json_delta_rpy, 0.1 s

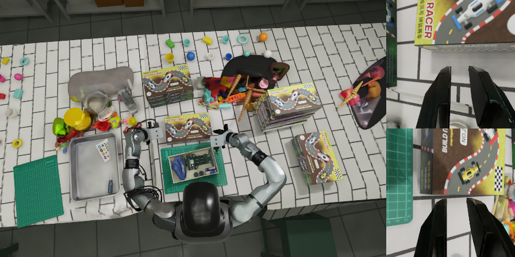R 360 -81 73, 41 52 -75, 85 9 52, 18. L 387 193 54, 40 -51 -76, -91 -13 -39, 17. Camera 73 41 1074, 30 -2 -95, -3 -100 1

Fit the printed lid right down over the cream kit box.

{"right": {"position": {"x": 5.9, "y": -2.3, "z": -3.8}, "rotation": {"roll": 0.3, "pitch": -1.7, "yaw": -0.2}, "grip": 0.21}, "left": {"grip": 0.21}}
